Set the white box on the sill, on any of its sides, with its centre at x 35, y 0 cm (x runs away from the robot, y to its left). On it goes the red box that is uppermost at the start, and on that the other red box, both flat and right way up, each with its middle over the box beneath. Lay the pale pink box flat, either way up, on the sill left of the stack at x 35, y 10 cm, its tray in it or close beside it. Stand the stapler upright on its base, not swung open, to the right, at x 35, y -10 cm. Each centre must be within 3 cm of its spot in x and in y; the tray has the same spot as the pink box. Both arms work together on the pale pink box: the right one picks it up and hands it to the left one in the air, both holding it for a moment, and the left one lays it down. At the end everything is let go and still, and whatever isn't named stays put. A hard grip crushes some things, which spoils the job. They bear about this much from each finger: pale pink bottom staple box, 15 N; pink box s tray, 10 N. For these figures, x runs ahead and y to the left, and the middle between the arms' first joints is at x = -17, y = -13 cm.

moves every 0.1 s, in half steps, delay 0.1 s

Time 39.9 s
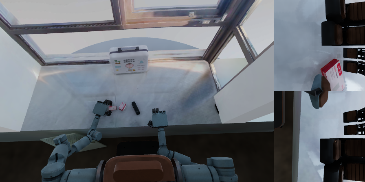C564 R532777327508599507464509407050e593760238 L432806359520597511491491599049e380747263

L501496498
L500482500
L500470500
L491444489
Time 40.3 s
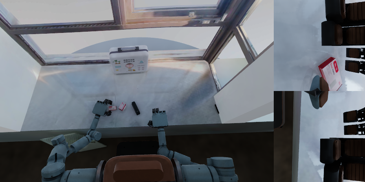C564 R532777327508599507464509407050e593760238 L432803358520597511491491599054e374745261

L481424480
L462428465
L451440451
L461462460
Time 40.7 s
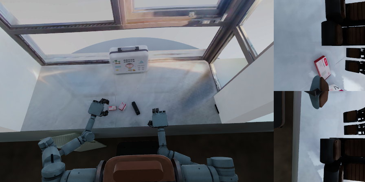C564 R532777327508599507464509407050e593760238 L425788351520597511491491599054e361739257

L476476475
L489490489
L497498497
hold
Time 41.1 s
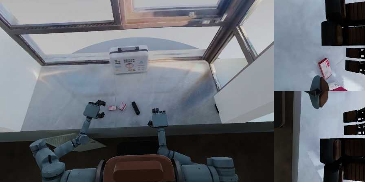C564 R532777327508599507464509407050e593760238 L422785348520597511491491599054e355735254

hold
hold
hold
hold
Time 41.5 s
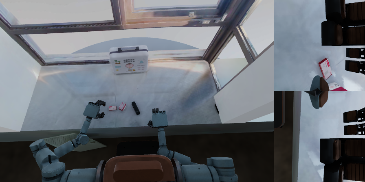C564 R532777327508599507464509407050e593760238 L422785348520597511491491599054e355735254

hold
hold
hold
hold
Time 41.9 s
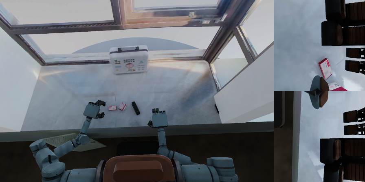C564 R532777327508599507464509407050e593760238 L422785348520597511491491599054e355735254

hold
hold
hold
hold
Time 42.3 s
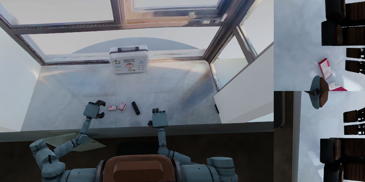C564 R532777327508599507464509407050e593760238 L422785348520597511491491599054e355735254

done
